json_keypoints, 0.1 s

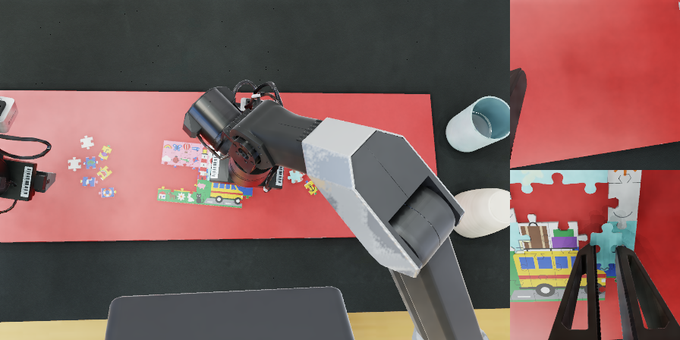R 298 -61 28, 1 0 -100, -14 -99 -1, 14. L 308 272 82, 27 -6 -96, -21 -98 1, 95. Camera 150 -3 852, 19 -9 -98, -4 -100 8
{"right": {"points": [297.0, -61.5, 148.3, 300.4, -44.4, 28.4, 295.7, -77.6, 28.3]}, "left": {"points": [276.2, 279.2, 197.7, 296.2, 215.6, 82.7, 319.8, 327.7, 81.8]}}

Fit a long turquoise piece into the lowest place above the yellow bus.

{"right": {"points": [298.9, -55.7, 142.1, 301.3, -40.3, 22.1, 297.1, -71.1, 22.1]}, "left": {"points": [276.0, 279.4, 197.6, 296.1, 215.6, 82.7, 319.7, 327.7, 81.7]}}
